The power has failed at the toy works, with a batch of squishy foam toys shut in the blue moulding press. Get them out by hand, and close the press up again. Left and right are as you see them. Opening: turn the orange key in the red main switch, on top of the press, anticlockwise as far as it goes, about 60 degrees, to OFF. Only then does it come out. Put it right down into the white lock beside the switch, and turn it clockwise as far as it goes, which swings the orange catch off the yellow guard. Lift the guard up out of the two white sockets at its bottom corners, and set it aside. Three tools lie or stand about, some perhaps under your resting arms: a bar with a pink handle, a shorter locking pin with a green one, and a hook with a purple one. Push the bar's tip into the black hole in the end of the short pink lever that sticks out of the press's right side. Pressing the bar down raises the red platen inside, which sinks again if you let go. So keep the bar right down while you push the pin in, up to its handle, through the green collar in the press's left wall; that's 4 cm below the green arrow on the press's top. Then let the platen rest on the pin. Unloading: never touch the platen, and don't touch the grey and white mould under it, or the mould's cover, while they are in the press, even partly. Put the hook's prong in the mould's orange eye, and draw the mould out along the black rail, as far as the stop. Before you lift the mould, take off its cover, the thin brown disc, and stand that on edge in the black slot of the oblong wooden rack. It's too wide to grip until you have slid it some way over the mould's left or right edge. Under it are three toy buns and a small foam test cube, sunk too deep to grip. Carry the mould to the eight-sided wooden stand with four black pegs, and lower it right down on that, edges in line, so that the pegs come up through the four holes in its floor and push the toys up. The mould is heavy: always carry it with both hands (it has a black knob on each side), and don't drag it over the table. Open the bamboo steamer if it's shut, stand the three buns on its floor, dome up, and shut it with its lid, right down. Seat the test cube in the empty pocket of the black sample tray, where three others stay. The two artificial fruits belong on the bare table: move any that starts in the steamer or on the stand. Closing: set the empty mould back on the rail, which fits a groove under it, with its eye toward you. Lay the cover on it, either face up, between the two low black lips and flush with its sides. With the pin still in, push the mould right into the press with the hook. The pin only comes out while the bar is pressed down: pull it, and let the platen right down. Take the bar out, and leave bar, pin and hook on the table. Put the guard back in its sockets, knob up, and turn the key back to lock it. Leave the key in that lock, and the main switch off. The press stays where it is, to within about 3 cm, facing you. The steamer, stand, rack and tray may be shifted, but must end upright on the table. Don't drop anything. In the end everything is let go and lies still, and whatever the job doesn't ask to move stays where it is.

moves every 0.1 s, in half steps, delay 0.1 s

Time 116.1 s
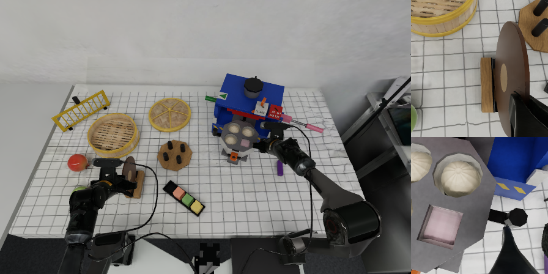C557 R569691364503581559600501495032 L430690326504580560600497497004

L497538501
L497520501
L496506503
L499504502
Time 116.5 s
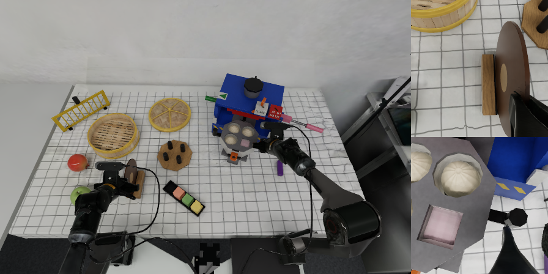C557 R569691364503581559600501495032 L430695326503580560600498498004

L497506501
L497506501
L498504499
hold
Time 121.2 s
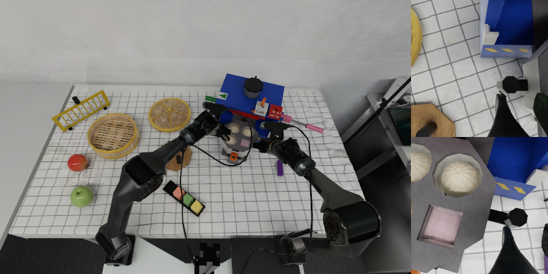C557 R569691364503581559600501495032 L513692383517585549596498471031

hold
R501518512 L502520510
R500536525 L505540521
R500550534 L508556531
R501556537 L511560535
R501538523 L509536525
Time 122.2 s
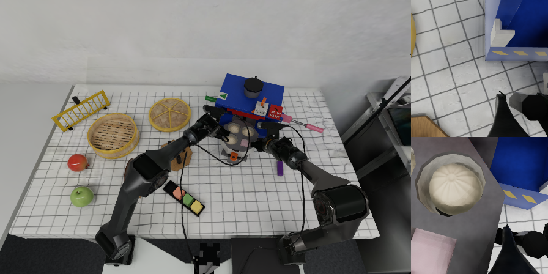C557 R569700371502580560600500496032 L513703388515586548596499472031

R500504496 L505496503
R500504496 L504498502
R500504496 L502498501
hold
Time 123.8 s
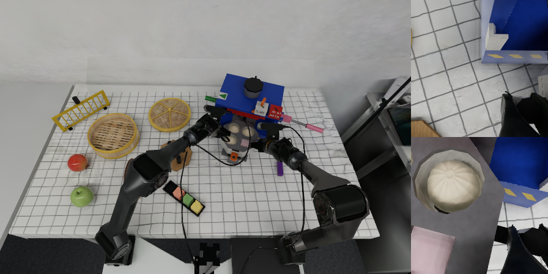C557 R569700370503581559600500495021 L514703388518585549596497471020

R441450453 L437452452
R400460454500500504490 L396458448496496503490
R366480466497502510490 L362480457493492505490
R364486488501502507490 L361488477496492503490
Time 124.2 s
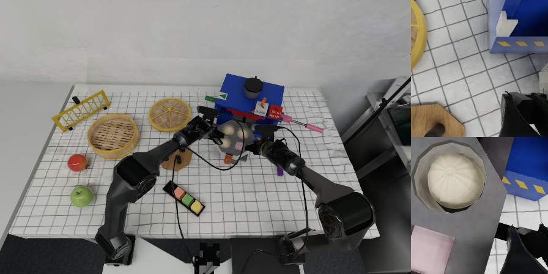C557 R556697362501582557600499499022 L501699379516587546596499471020

R368470515509500505490 L368478506506494497490
R369462522511500506490 L370470516512494495490
R371462523511500506490 L370470516512494495490
R372462521509500505490 L371472514512494495490
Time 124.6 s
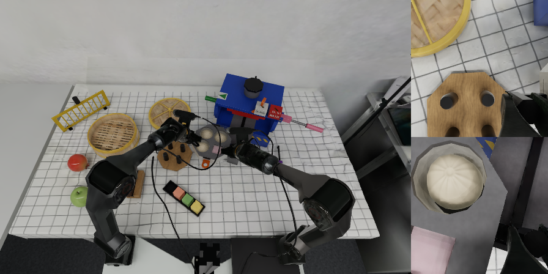C557 R534698362500583556600499502022 L478699377513588545597499474020

R373462519509500505490 L371472514512496495490
R374462518509500505490 L371472514512496495490
R374462518511500506490 L374474513512496495490
R375462518511500506490 L374474513513494498490
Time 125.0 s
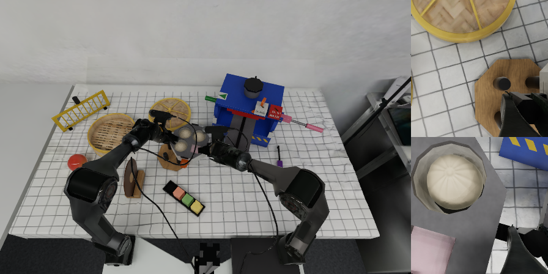C557 R509698364499582557600499505022 L453700377513588545597498477020

R403484517509502505490 L402494514513496498490
R431506516508502506490 L432514514514498498490
R466524514508504506490 L467530516513498498490
R487532516508504506490 L489536521514500498490
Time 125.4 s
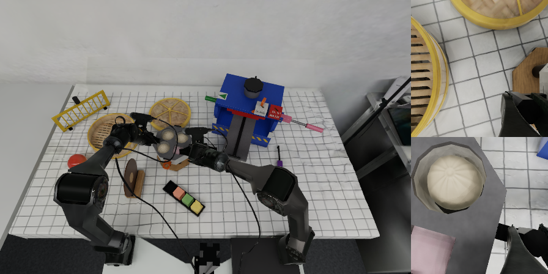C557 R498703363498582557600498506022 L442705375512589545598497479020

R496512521508504506490 L499516524514500498490
R499492520508504506490 L501494523514500498490
R499476520510504507490 L500478522514500498490
R497476519508504506490 L501480521512500499490
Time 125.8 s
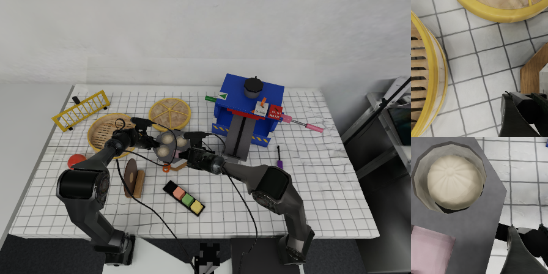C557 R498707363498582557600498506022 L442710376513588546598497478020

R498476517508504506490 L499478520512500499490
R498476517508504506490 L500480518512498499490
R499478515506504505490 L501480516511498501490
R496480512505504507490 L500482513509498500490
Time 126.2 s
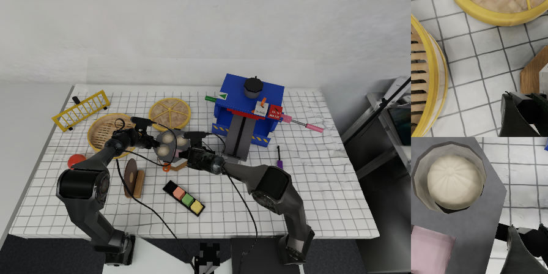C557 R499707364498581559600498506022 L442709377513587548598497478020

R498482508503504506490 L499486511507498499490
R497484505502504505490 L499488506
R498486504502502505490 L500492504
R499488502 L499494502
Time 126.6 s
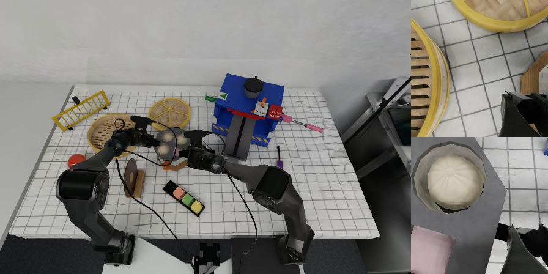C557 R498706365498580559600498505022 L442708378513585550598498478020

R499492502
R499492502
R497494501
R499496502
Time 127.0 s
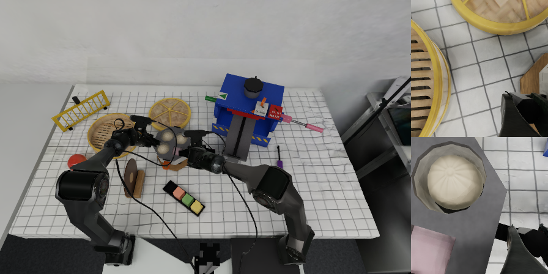C557 R498705366498580560600499505022 L442707378513585551598498478020

R500496500
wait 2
L501504498
L501504498
R499510497 L499514497
R500520496 L500524496
R500528496 L500532496
R500532496 L500538496
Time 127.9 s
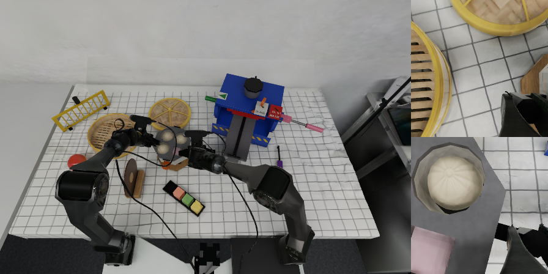C557 R498706365496580560600501504022 L442708378513585552597499478020

R501536498 L502542496
R498538499 L500546496
R498546499 L499552497
R497552501 L499558497
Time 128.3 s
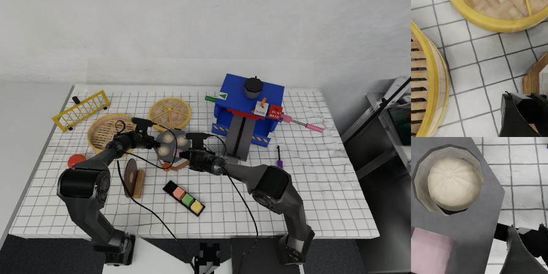C557 R499710365496580560600502503022 L442712378513584552597499477020

R498560499498498495490 L498566495494500499490
R499568497497498492490 L498572490491500500490
R500558496497496492490 L499562488491498500490
R501546494497494492490 L498550486491498500490
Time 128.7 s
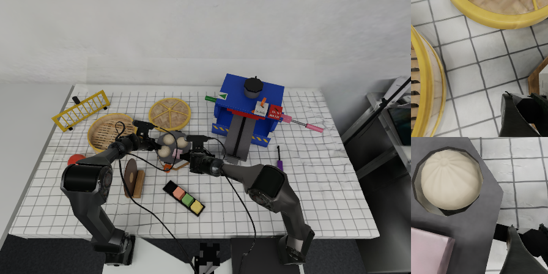C557 R499716366497580560600503501022 L442718379514584553597498477020

R500534491498494490490 L499538484491498500490
R500528491498494490490 L499530484491498500490
R500526491498494490490 L499528484491498500490
R500524491498494490490 L499528484491498500490
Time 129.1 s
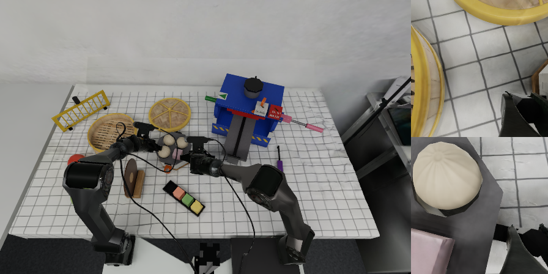C557 R499717366496580560600504501022 L442719379513584552597498478020

R500522491498494490490 L500524487493500501490
R500518491497494492490 L500520487493500501490
R502516492497494492490 L499518488493502501490
R502516492497496492490 L501516489
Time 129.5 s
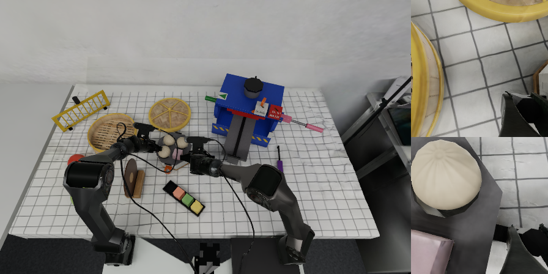C557 R499718366497580560600503501022 L442720379513584552598498479020

R502514492497496492490 L501514489
R504514493498496495490 L500514491
R502512492498496495490 L500512491
R502510492498496495490 L500510491
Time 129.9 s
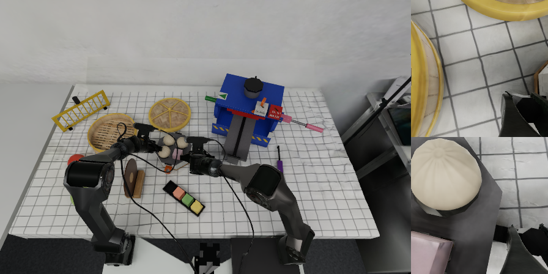C557 R499718366497580560600503501022 L442721379513585552598498479020

R502508492498496495490 L500508491
R502508492498496495490 L502506492
R502508492 L502506492
R501506494 L501506494
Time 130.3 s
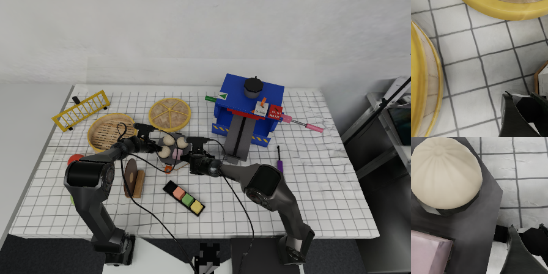C557 R499718366497580560600502502022 L442721379513585551598498479020

R501506494 L500504496
R501506494 L500504496
R500506496 L500504496
R500504496 L500504496
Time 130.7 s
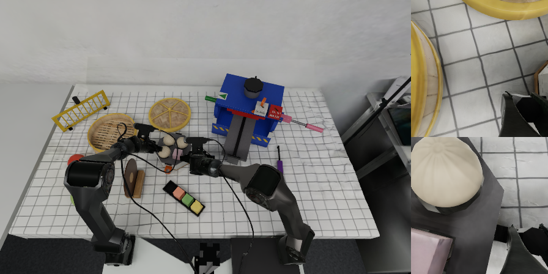C557 R499719366498580560600501503022 L442721379513585551598498479020

R502504496 L500502496
R500504496 L500502496
R500504496 L499502497
R499504497 L500504496
R499504497 L499502497
R499504497
R501502498 L499502497
L499502497
hold
R501502498500500500514 L499502497500500500514
R501502498500500500512 L499502497500500500513
R504470479499502502509 L496468482500500500510
R511426479502508505500 L498428474
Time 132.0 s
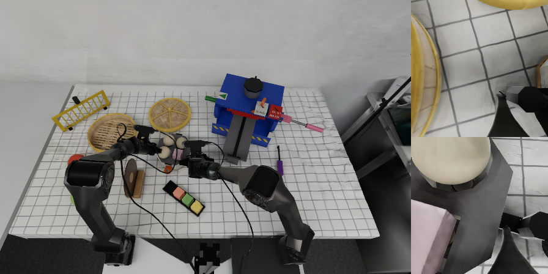C557 R497721361498581558600497508032 L441723376513587548597497478032

R543388477507510508500 L510390467504520500500
R576366479512512506500 L524352481511538501500
R608366487515514506500 L539352491513556500500
R626370491516516504500 L549364496513566500500
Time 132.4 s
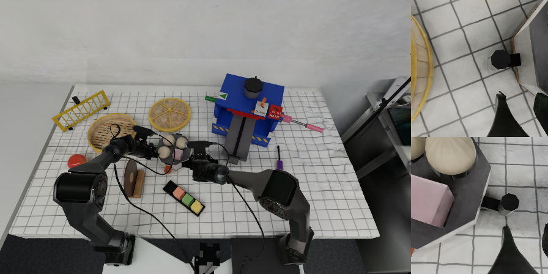C557 R505705354497580560600499506032 L444710366521591537591496458032

R640380496519516503500 L556402497512572499500
R650388497521516502500 L558432497512574499500
R658398496521516502500 L552458500512564499500
R660404496523516503500 L546476503512556499500
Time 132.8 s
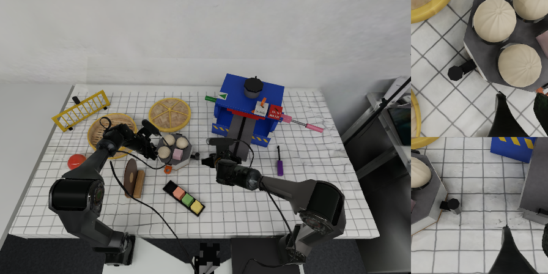C557 R527690350500575566600499502032 L451703362534592521565494424032

R664412493524516501500 L531476514514532498500
R666416489524516501500 L524470524515514497500
R668420489524516501500 L516464531516500495500
R668424486524516501500 L514464534516496495500
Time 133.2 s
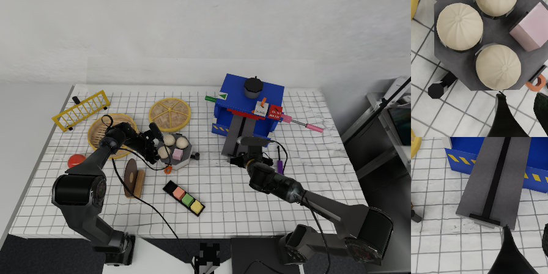C557 R553678346504568573600498496032 L454705361537592515553493415032

R660430482522514500500 L512464533518496496500
R650432481521512502500 L512462533518496496500
R626438484521510504500 L510468528515496497500
R607442486521508504500 L507474522513496498500
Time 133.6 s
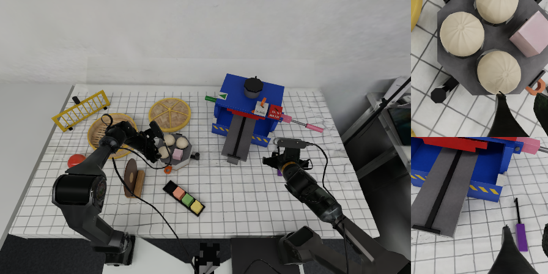C557 R578671342510563577599497489032 L455702363538591518553495415032

R588446487519506503500 L502484513507496499500
R580448490520506501500 L499492506
R549456496517504502500
R526462502515504501500
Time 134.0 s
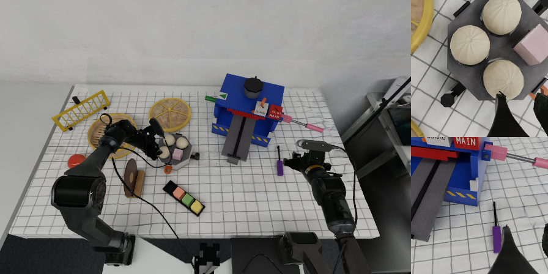C557 R590668340509560579599499489032 L456700364538590521554497416032

R514466503513506500500
R514468503513508500500
R515468501513508500500
R517470502512508499500
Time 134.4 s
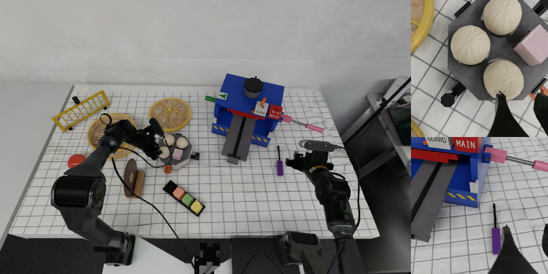C557 R590667340508559580599500490032 L456700365538590521554497416032

R514476503509506500500
R510482503506504501500
R504484502
R499490502
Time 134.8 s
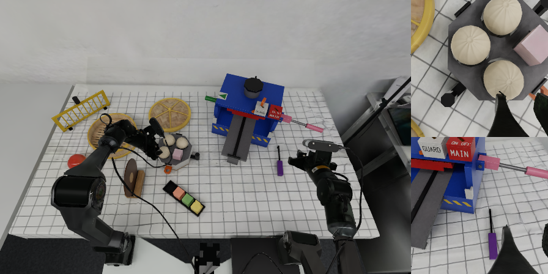C557 R592665340511556582599500487032 L456700365538590521554497416032

R499496502
hold
hold
hold
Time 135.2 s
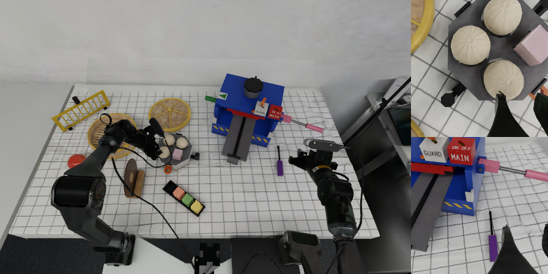C557 R592664340511556582599501487032 L456700365538590521554497416032

hold
L511528513500500500536
L520556526500502500536
L526574527500502500521
